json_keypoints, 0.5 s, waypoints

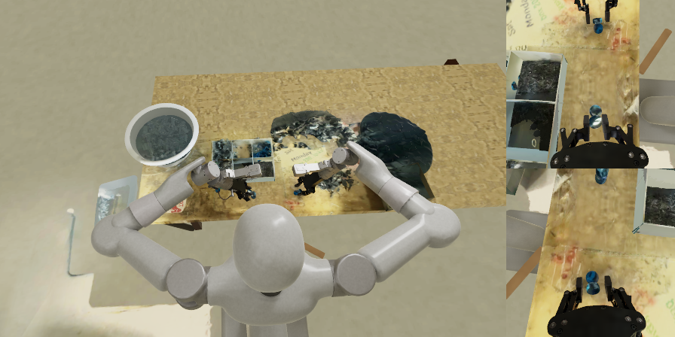R 382 -166 36, -10 56 -83, 98 18 1, 33. L 371 48 69, 8 -56 -82, -99 -13 -1, 19. Camera -95 45 1158, 46 -2 -89, -5 -100 -1
{"right": {"points": [393.8, -232.4, 135.5, 356.1, -170.6, 36.3, 408.0, -160.9, 36.6]}, "left": {"points": [361.0, 115.2, 168.2, 352.1, 45.3, 69.2, 390.3, 50.5, 69.6]}}

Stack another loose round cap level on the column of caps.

{"right": {"points": [390.9, -220.1, 117.5, 352.8, -158.4, 18.4, 404.6, -148.7, 18.5]}, "left": {"points": [362.7, 99.2, 156.2, 357.6, 29.7, 57.4, 387.1, 34.0, 57.4]}}
